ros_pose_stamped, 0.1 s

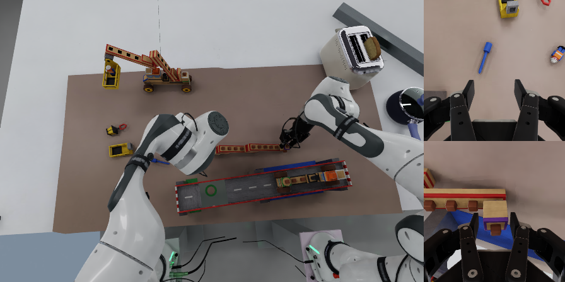R 490 -220 51, -50 30 -81, 2 -93 -35, 47. L 481 281 159, -1 50 -87, 100 2 0, 57. Camera 324 140 934, 23 -2 -97, -5 -100 1
right_pose: {position: {x: 0.4905, y: -0.2201, z: 0.0507}, orientation: {x: -0.950, y: -0.056, z: 0.254, w: 0.171}}
right_gripper: {position: 0.0474}
left_pose: {position: {x: 0.4805, y: 0.2807, z: 0.1593}, orientation: {x: -0.677, y: -0.690, z: -0.182, w: 0.184}}
left_gripper: {position: 0.0569}

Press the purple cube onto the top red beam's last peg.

right_pose: {position: {x: 0.4921, y: -0.2305, z: 0.0803}, orientation: {x: -0.950, y: -0.056, z: 0.253, w: 0.172}}
right_gripper: {position: 0.0476}
left_pose: {position: {x: 0.4806, y: 0.2807, z: 0.1594}, orientation: {x: -0.676, y: -0.690, z: -0.182, w: 0.184}}
left_gripper: {position: 0.0573}
